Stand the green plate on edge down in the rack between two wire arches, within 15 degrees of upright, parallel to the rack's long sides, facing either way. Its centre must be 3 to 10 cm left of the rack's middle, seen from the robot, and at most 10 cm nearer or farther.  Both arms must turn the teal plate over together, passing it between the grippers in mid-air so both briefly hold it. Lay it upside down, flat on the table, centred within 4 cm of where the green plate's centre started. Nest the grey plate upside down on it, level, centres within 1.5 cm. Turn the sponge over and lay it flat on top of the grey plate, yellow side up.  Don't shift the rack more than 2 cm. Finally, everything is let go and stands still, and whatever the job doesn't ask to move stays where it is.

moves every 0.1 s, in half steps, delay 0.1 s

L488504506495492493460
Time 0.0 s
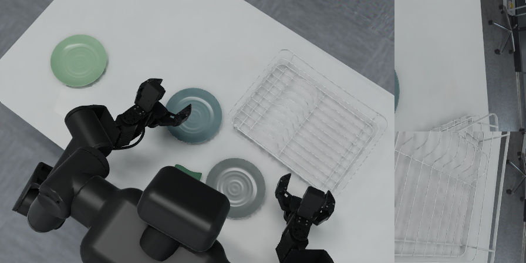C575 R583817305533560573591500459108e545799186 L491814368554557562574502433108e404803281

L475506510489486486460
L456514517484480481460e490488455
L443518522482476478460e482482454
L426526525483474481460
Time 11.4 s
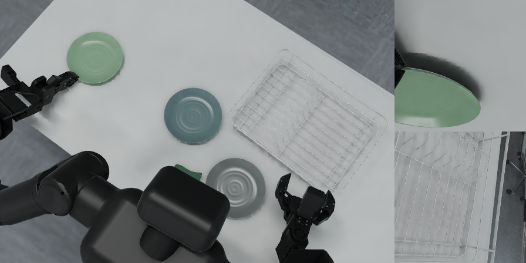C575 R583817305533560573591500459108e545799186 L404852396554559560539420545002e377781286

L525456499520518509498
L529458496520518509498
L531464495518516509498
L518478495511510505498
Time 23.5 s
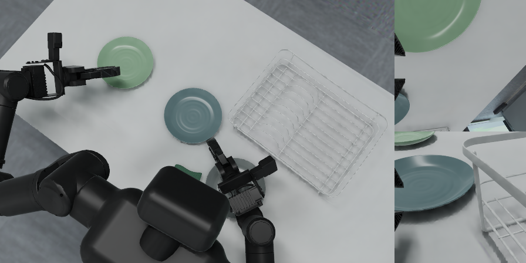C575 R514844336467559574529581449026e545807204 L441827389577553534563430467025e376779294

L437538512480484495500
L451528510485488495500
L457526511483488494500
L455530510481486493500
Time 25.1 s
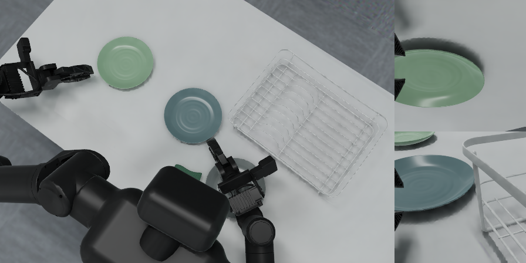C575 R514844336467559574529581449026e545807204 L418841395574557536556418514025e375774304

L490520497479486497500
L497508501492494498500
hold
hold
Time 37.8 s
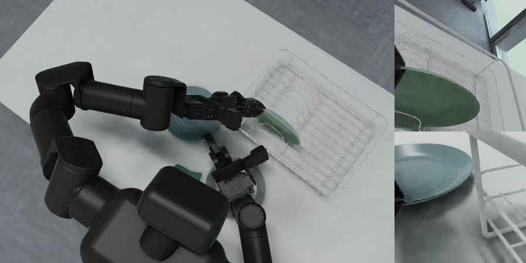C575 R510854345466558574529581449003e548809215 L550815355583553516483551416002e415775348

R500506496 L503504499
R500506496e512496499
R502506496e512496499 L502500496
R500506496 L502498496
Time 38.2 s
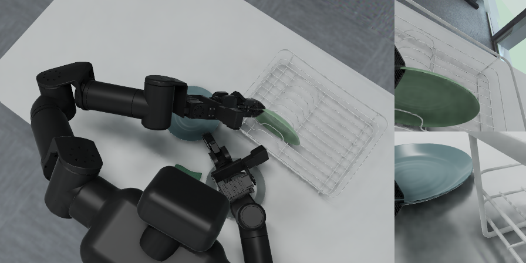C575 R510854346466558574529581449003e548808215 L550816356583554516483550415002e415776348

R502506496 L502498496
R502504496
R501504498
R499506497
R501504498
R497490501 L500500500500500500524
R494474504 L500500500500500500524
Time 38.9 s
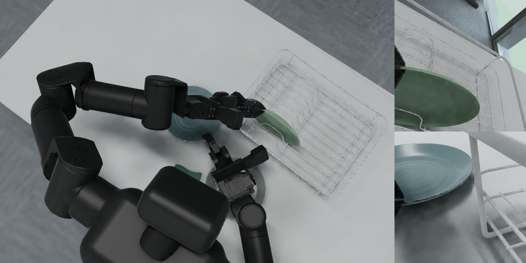C575 R510854345466559574529581449003e549808215 L551816355583554515483550415004e415776348

R492458516507498490498 L496498498500500500520
R492444527513494482498 L492496498500502500508
R490438535514490480498 L481490498
R493440539515490478498 L473486496
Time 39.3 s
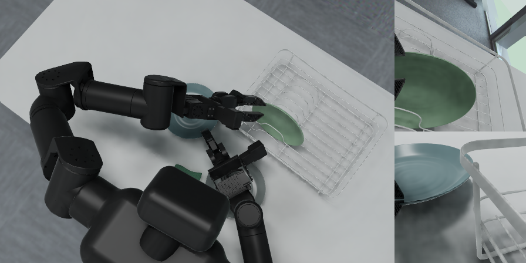C575 R509848347470560574539579452003e549808217 L550815355583554515482550415025e414775348

R495442542515490478498 L467478500504498502500
R494444541514490480498e529494545 L461478508505496504500
R497444543513490482498e530492548 L461472517509496504500
R502446543512490479498 L464468525511496505500
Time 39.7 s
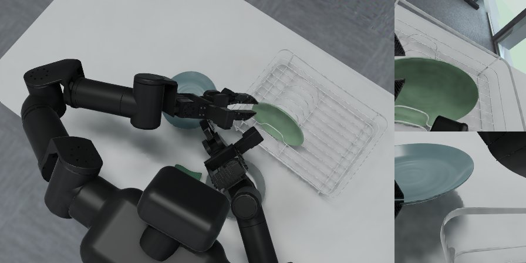C575 R509839354475559577554575461003e552808225 L543810355582555517482552416025e409771348

R503448544512490479498 L466466530511496505500
R503448546513490482498 L467464531511496505500
R505452545513492482498 L468468534511496505500
R505452545513492482498 L470466535511498505500
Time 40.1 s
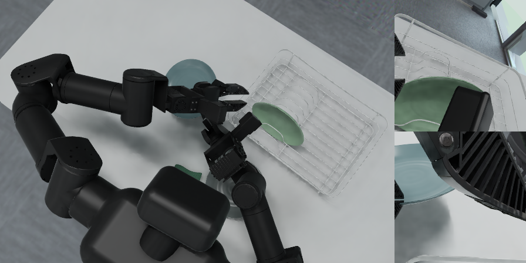C575 R511831362478557579567568469003e556806234 L536804361579557523482557420025e404765349

R505454545511492481498e531480550 L469468536509498504500
R510454545511492481498e535476552 L473466538509496504500
R512454545511490481498 L475470539509496504500
R512456544511490481498 L475468539509498504500
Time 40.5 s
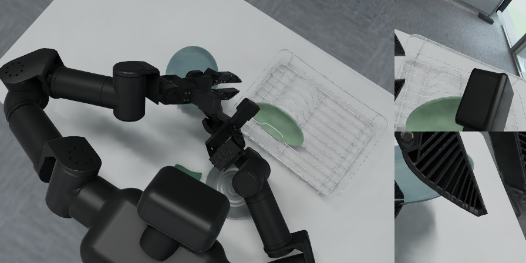C575 R513825370482555582577559477003e561803243 L531798368577558528482561423025e400760349

R514456544511492481498 L475468543509496504500
R512456544511492481498 L477468544511496505500
R514456544513490482498 L477470544511496505500
R514456544514490480498 L478472547509496504500
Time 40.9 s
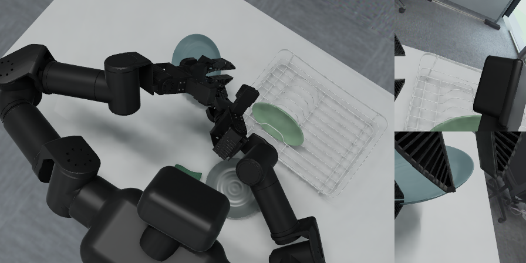C575 R517817380485551585587548487003e566797252 L525791376574558533480566428025e397754349

R520460543512490479498e532462540 L479472548509496504500
R518460542510490478498e533460538 L480472550511496505500
R525460541511490477498 L483474550511496505500
R523462540513490477498 L485478550511496505500
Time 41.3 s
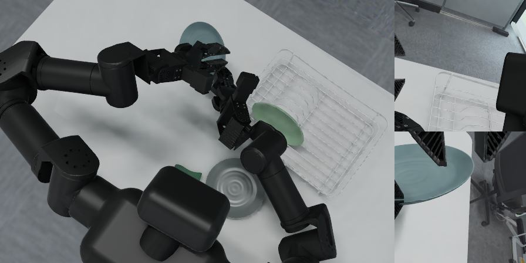C575 R521812387487548587593535494003e570792258 L522786384572558538480570431025e396751349

R526464539513490477498 L487480551510496507500
R527466537513490477498 L488480552510494507500
R530464534514488476498 L495482553513494506500
R531468533512488475498 L497488552514496509500
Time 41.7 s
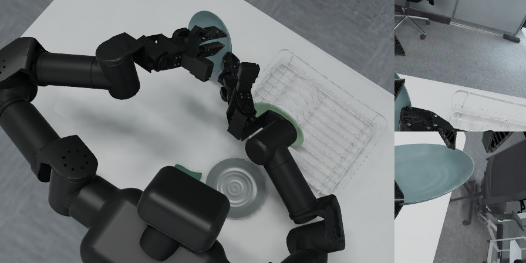C575 R527806394489543590598519503003e574786262 L520781394568558545479574437025e397750350

R534470532512490475498 L502496547514494509500
R533470529513488473498 L506500543514494509500
R531472524513488473498 L509508528514496509500
R530474521513490473498 L508512524512496508500
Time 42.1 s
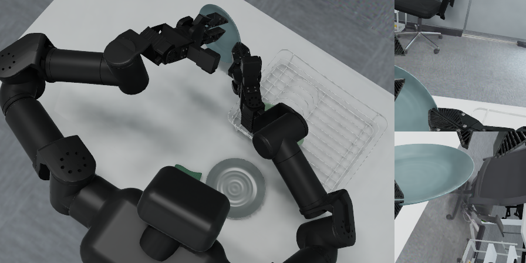C575 R535802400490538592599499511003e578780265 L521779403563556553476580444025e401750353

R527478517514488476498 L504512511506498505500
R526480515514488476498 L500508504
R516486508508494484498 L496504503
R510488507508492484498 L497502501
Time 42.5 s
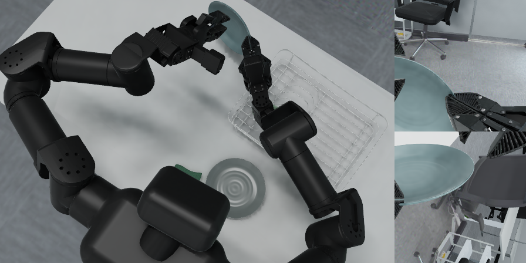C575 R541799403490532594597481517003e582776265 L522780405561556556475581447025e404751354

R510484507509490480498 L499502502
R512490503507492486498
R505488503509492486498
R508488502508492484498
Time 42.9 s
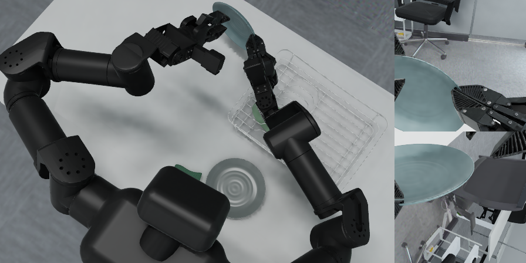C575 R544797404489528595593468520003e584773264 L522780405561556557474581447025e404751354

R506490501508492484498
R502490501506494492498
R501494498506492487498
R503488499510488478498
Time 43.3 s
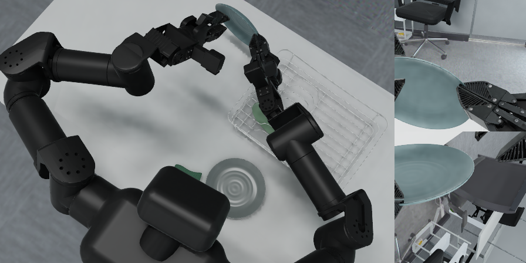C575 R546797404488525596588458522003e586772263 L522780406561556557475581447025e404751354

R501490498507492486498
R497492496507492486498
R493490497511490477498
R493494497507492486498
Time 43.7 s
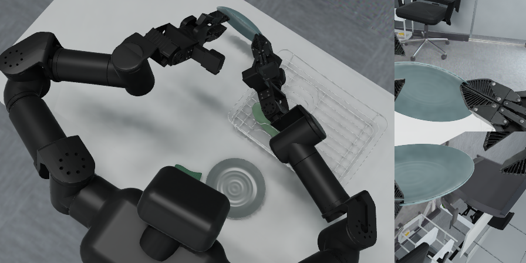C575 R547795404486521597580445523003e588770262 L522780406561556557475581447025e404751354

R493496497
R494494499
R494492499
R491492500
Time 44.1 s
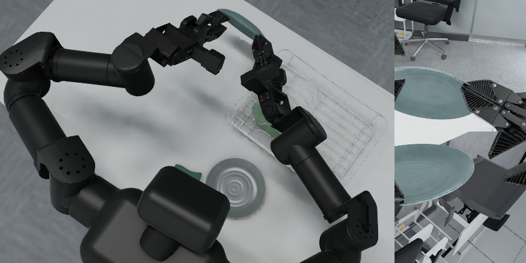C575 R547796404485520597577441524003e588770262 L522780406561556557475581447025e404751354

R491494500
R494496499
R496498500
hold
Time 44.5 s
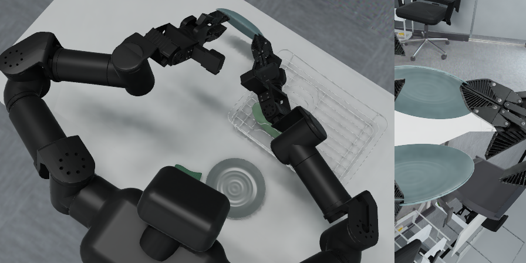C575 R547795404485519597577441524003e588769262 L522780406561556557475581447025e405751354

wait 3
L514512513499500506500
L526524524499500511500
L523520517500500509500
L518516513
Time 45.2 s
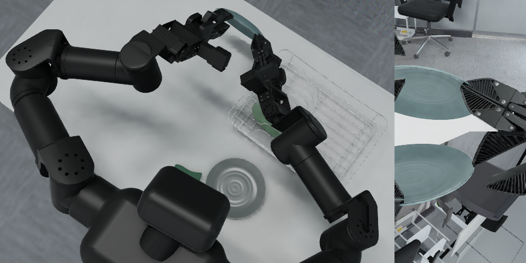C575 R547795404484519597577441524003e588769262 L525783409558558557471580447025e409751356

L517516515
L515520514
L511514510
L508514506
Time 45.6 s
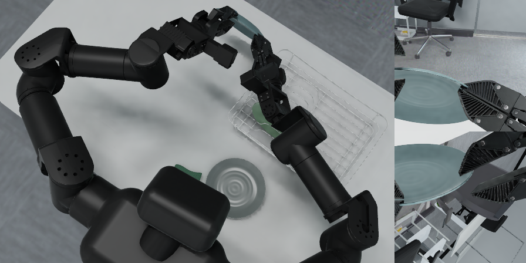C575 R547795404484519597577442524003e588769262 L528786412557558557471580448025e413752357

L509514504
L509514504
L509514504
L505510503
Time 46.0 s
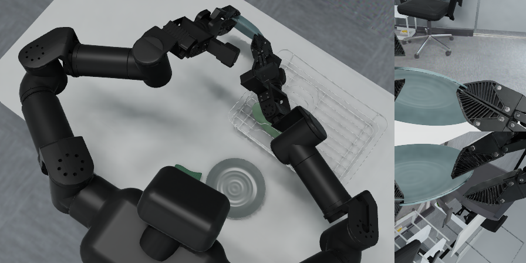C575 R547795404484519597577442524003e588769262 L530787413557558557471580448026e414753358

L505512503498500499474
L507512503498500499474
L504510502497502501483
L503504499
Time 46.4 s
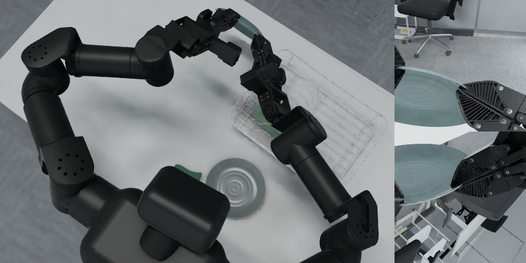C575 R547795404484520597577441524003e588769262 L531789415558558557471580448003e415754358

hold
hold
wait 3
R498498499500500500524
R498498499500500500524
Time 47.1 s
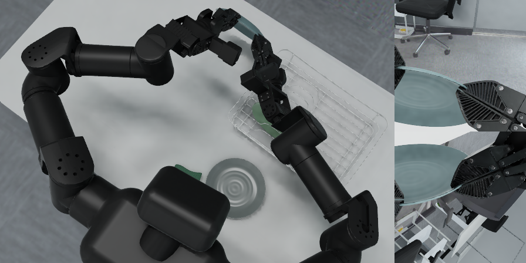C575 R547795404484520597577442524004e588769262 L531789415558559557470580447003e415754358

R502500501500500500520
R506502501500502500508
R504504500
R503504499
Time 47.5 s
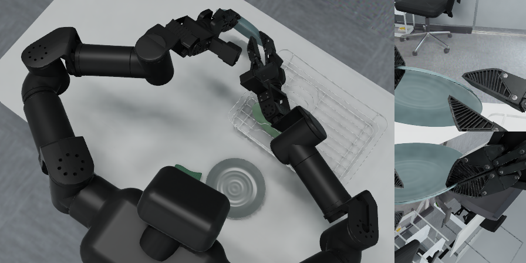C575 R546794404484519597577442524025e588769262 L531789414558559556470579447003e415754358

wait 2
R502502496
R502500492
R503496479 L492508512504494500498
R506494469 L485518522509488500498
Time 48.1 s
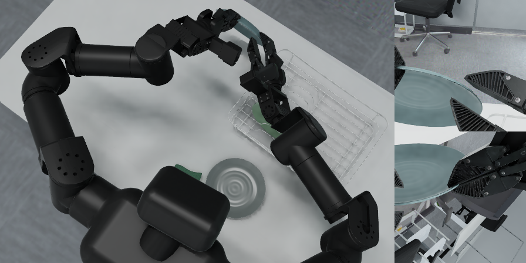C575 R546794403484519597577441524026e589769261 L531789415557559557471580448003e415754358

R506494474 L469538518511480501498
R503494484 L457548515513476502498
R502494487 L448552506510478503498
R503494490 L444550502508480502498
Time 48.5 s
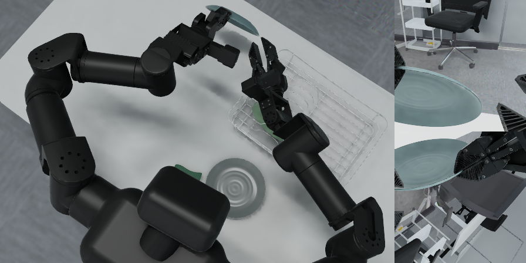C575 R547793398484519597577441524026e591769257 L522796420547552572479585452003e416759356

R502496492 L451538501508486502498
R502496492 L448536497506488501498
R503496490 L438534499507486499498
R503496490 L443530499506486501498
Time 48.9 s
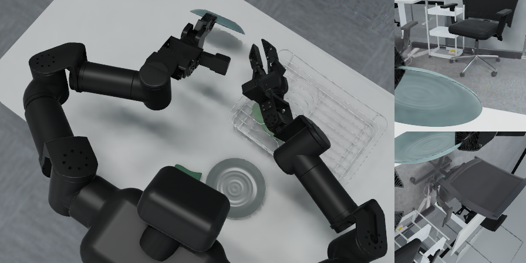C575 R547792397484519597577441524026e592768256 L513802421540547579484588455003e413763354

R502494492 L442526497505488503498
R502492492 L436524494506488501498
R502492492 L438524495504488500498
R503490490 L440524491504490500498
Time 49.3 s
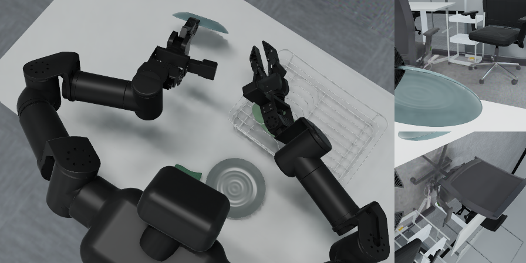C575 R548792395484519597577442524026e593768255 L501806421532543584487590459003e408767350

R503490490 L433520492506490501498
R503490493 L437522492504490502498
R503488493 L438520490502490501498e466518468
R503486493 L434516490504490500498e463518462
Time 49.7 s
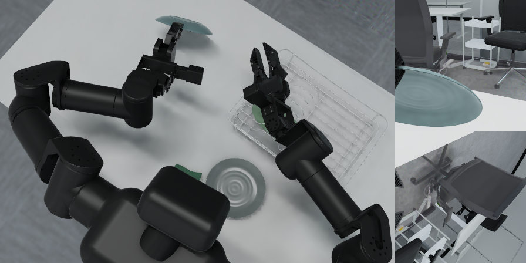C575 R548790393484520597578442524026e594767253 L489810419526539588490592462003e401769345

R503488493 L436522489502490501498
R503488495 L435518487504490500498
R503488493 L430512489506490501498
R503488495 L437518488502490501498
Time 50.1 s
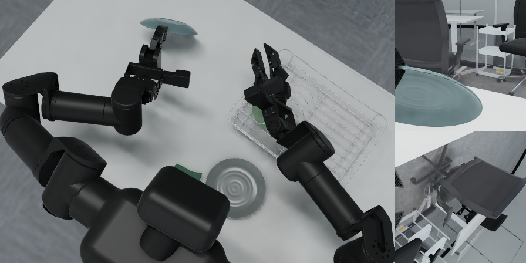C575 R548789391484520597578442524026e595766252 L476812418521535591492594465003e394771338

R503490495 L437514488502490501498
R501488494 L431510487504490500498
R503488495 L436512489504492500498
R502488496 L437514488504492502498
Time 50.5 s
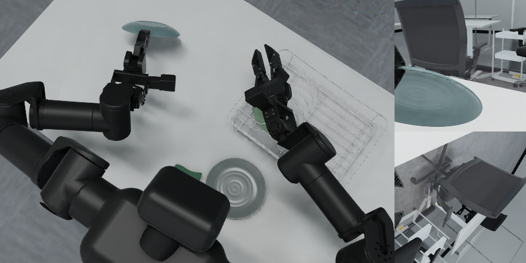C575 R548787390484519597578442524026e596766251 L462815415514532594495595468003e386771331

R503490495 L430510484504490502498
R503490495 L438510486502492501498
R502490496 L438510486504492500498
R502488496 L432508485506490501498
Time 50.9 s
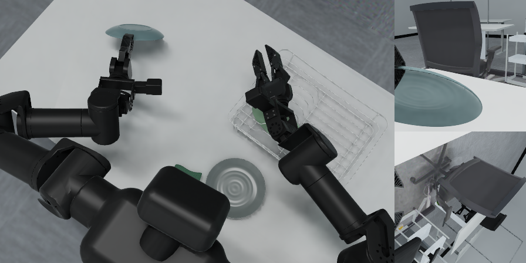C575 R549786389484519597578442524026e596765250 L451816413509529595496596471003e381769324

R502488496 L437512483502490501498
R502490496 L436510485503490499498
R502490496 L432508485504490500498
R501490498 L436510485504490502498
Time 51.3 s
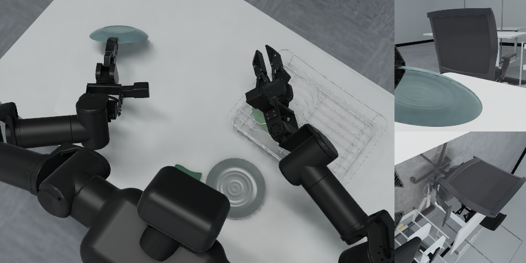C575 R549785388484519597578442524026e597764250 L438817411503525597498597475003e376769316

R501490498 L434508484504490502498
R502490496 L430506484506490501498
R504490497 L440508487504490500498e488504450
R504490497 L442510488504488502498e492508452
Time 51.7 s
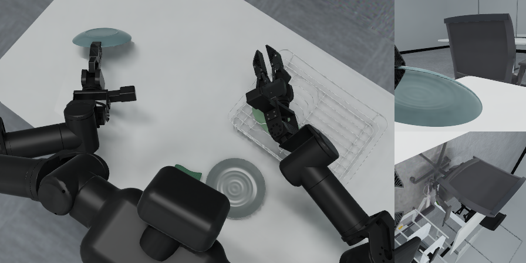C575 R549783388484519597578442524026e597764249 L426818408496522598500598478003e372768306

R501490498 L436508485506488501498
R501490498 L434512484506486501498
R501490498 L438512486506486501498
R501490498 L452510490509488500498
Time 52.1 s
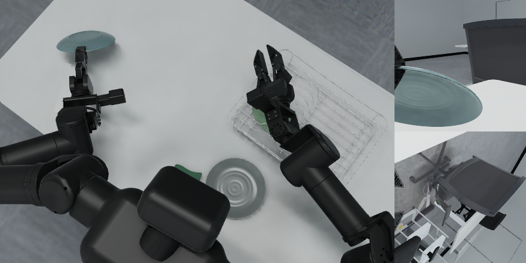C575 R549782387484519597578442524026e598763249 L414820405488517598501598483003e371770297

R501490498 L458514491508486502498
R500490500 L472518493506486501498
R500490500 L484516497507488499498
R500492500 L495518491504492502498
